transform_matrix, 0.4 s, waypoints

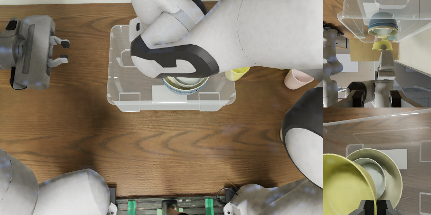R 435 -1 196, 1 -23 -97, -1 97 -23, 3. L 390 281 273, 3 -100 0, 100 3 0, 29. Camera 30 38 891, 32 -1 -95, 0 -100 1
right matrix: -1.000 -0.015 0.005 0.435 -0.016 0.972 -0.233 -0.001 -0.001 -0.233 -0.972 0.196; gripper: 0.003
left matrix: 0.002 0.999 0.034 0.390 -0.003 0.034 -0.999 0.281 -1.000 0.002 0.003 0.273; gripper: 0.029

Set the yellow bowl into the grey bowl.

right matrix: -1.000 -0.011 0.007 0.435 -0.012 0.971 -0.239 -0.002 -0.004 -0.239 -0.971 0.161; gripper: 0.000
left gripper: 0.030
